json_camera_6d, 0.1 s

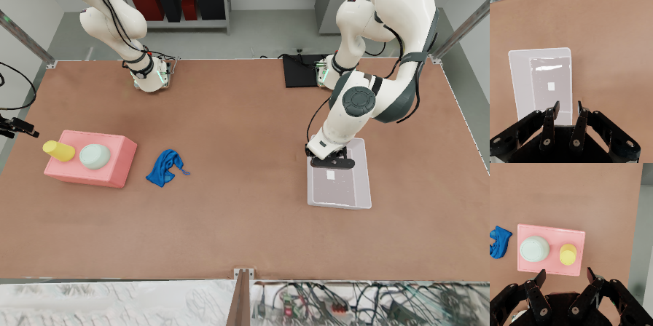R -819 -101 748, 1 34 94, -100 2 0, 89. L 288 -20 771, 10 34 94, -99 -8 13, 45. Camera 941, -2 -34 -94
{"right": {"position": [-0.819, -0.101, 0.748], "rotation": [0.023, 0.941, -0.338, -1.000, 0.024, 0.001], "gripper": 0.089}, "left": {"position": [0.288, -0.020, 0.771], "rotation": [-0.124, 0.936, -0.328, -0.988, -0.085, 0.132], "gripper": 0.045}}

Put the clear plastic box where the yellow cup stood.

{"done": true}
